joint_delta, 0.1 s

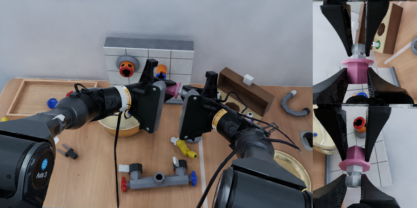R joints -21 78 -29 -73 -49 -24, 342 -87 181, 80 53 -30, 42 -12 90, 22. L joints -11 86 -41 77 -41 20, 349 -44 184, 58 -73 -37, -42 12 -90, 29. Camera -133 -41 702, 64 4 -77, 6 -100 0

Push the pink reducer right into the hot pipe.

R498500497489495507514 L498498499500512508471
